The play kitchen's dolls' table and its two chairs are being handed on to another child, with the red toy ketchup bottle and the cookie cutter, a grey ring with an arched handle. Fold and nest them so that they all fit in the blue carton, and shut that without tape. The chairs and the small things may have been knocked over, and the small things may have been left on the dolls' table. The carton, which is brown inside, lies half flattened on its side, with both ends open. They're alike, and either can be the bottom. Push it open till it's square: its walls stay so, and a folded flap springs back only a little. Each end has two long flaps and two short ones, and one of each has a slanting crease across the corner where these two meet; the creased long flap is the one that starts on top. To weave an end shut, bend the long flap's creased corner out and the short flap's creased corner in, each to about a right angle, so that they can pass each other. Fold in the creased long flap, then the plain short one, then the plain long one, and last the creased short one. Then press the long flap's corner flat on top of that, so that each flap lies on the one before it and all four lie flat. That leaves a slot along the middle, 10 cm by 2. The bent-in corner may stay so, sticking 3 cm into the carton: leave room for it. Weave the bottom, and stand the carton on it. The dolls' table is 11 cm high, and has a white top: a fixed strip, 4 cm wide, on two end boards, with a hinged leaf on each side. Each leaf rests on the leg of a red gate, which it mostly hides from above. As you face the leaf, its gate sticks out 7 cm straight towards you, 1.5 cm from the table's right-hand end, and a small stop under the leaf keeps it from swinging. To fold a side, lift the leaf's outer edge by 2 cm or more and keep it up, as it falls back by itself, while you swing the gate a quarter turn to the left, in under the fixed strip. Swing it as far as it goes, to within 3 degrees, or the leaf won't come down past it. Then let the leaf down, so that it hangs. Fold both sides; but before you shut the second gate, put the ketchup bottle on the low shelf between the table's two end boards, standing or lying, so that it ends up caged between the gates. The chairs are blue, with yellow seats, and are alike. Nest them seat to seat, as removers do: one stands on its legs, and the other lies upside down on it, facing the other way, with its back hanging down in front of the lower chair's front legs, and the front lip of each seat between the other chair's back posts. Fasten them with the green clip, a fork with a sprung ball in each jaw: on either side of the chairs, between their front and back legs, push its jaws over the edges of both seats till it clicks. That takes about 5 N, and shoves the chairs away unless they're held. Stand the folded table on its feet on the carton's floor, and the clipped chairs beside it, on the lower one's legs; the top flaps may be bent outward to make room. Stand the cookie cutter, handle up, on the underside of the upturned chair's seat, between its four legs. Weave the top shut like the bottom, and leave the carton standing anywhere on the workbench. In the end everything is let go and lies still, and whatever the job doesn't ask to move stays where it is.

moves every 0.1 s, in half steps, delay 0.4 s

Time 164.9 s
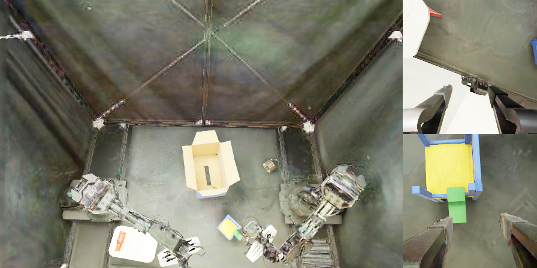C564 R549777269461583540569497572040 L482764250503599490592501538051

R492486483481498488500 L419496506510516503500
R492490483485498492500 L439498502508514501500
R492488481483498492500 L439500508508514501500
R492490481483498490500 L430506515510514503500
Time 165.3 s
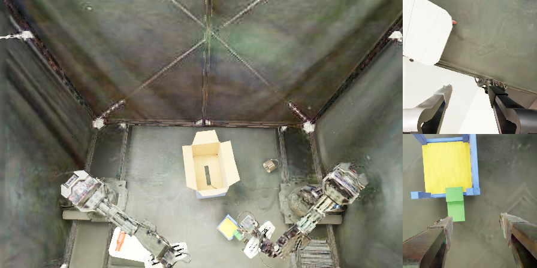C564 R549776271468588534570498572040 L471763247501600493595501530051

R490488485481498488500 L420502516510516503500
R490490483485498492500 L440504512508512503500
R490492483485498492500 L442508520510514503500
R490492483483498490500 L433510527510514501500
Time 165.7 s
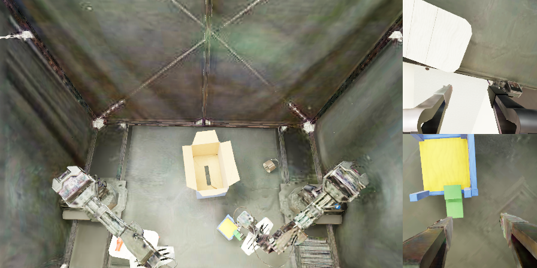C564 R548775272475593528570498572040 L459763247501600496598500521051

R488490485481498488500 L420510530512518501500
R488492483485498492500 L441508522508514501500
R488496483485498492500 L447512529510514501500
R490498483483498490500 L438518538512516501500
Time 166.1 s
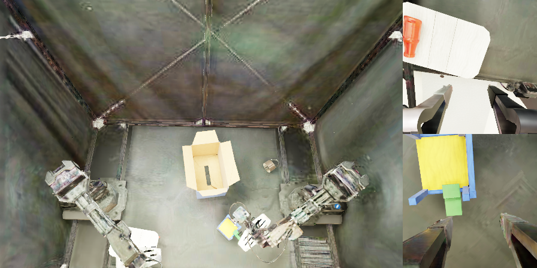C564 R548774273482596521570497571040 L448763248500600500599500512051

R488500485483500488500 L429518541514518501500
R488500485487500491500 L446516531510514503500
R488500481489498493500 L458516532510512501500
R488502481489496493500 L464516534510510501500
